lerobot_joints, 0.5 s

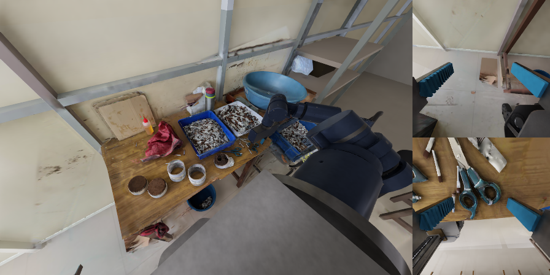R joints 112 -24 56 110 65 -88 -139, 331 -593 26, 0 0 -100, -16 -99 0, 82. L joints -49 -92 104 -120 24 36 -19, 414 424 -108, 72 -1 -69, 0 -100 1, 92. Torso joints 557. Base. Head -38 50. Camera 139 -50 656, 51 -41 -76, -62 -78 1
{"right_j1.pos": 111.6, "right_j2.pos": -24.3, "right_j3.pos": 56.3, "right_j4.pos": 109.7, "right_j5.pos": 65.4, "right_j6.pos": -88.3, "right_j7.pos": -139.3, "right_grip.pos": 89, "left_j1.pos": -49.5, "left_j2.pos": -92.4, "left_j3.pos": 104.2, "left_j4.pos": -119.8, "left_j5.pos": 24.2, "left_j6.pos": 35.7, "left_j7.pos": -19.1, "left_grip.pos": 100, "t1.pos": 556.7, "forward.pos": 0.0, "left.pos": 0.0, "turn_left.pos": 0.0, "pan.pos": -38.0, "tilt.pos": 49.9}

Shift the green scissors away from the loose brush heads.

{"right_j1.pos": 111.7, "right_j2.pos": -25.6, "right_j3.pos": 55.4, "right_j4.pos": 107.8, "right_j5.pos": 64.4, "right_j6.pos": -87.1, "right_j7.pos": -140.9, "right_grip.pos": 58, "left_j1.pos": -49.5, "left_j2.pos": -92.4, "left_j3.pos": 104.2, "left_j4.pos": -119.8, "left_j5.pos": 24.2, "left_j6.pos": 35.7, "left_j7.pos": -19.1, "left_grip.pos": 100, "t1.pos": 556.7, "forward.pos": 0.0, "left.pos": 0.0, "turn_left.pos": 0.0, "pan.pos": -37.9, "tilt.pos": 49.9}
